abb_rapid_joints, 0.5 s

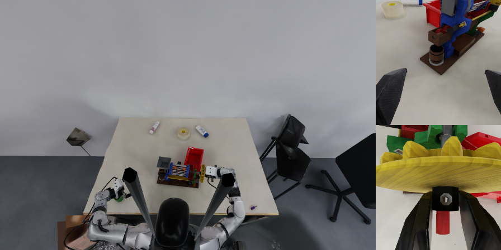R joints -68 -62 40 29 29 0 74, 352 -141 137, 22 70 -68, 97 -6 25, 22. L joints -47 107 -85 17 -105 -37 -71, 253 273 167, 58 -75 -32, -79 -61 2, 81. Camera -49 -47 1061, 65 3 -76, 6 -100 1
T_ROB_R: MoveAbsJ [-67.6,-61.8,40.2,28.5,28.7,0.2,74.0], vmax, fine, tool0;
T_ROB_R: g_MoveTo 22.1;
T_ROB_L: MoveAbsJ [-47.3,107.1,-84.8,16.6,-105.1,-36.6,-71.1], vmax, fine, tool0;
T_ROB_L: g_MoveTo 81.2;

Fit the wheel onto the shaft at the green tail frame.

T_ROB_R: MoveAbsJ [-69.5,-63.2,44.7,28.1,31.5,-0.7,72.2], vmax, fine, tool0;
T_ROB_R: g_MoveTo 0.4;
T_ROB_L: g_MoveTo 82.2;
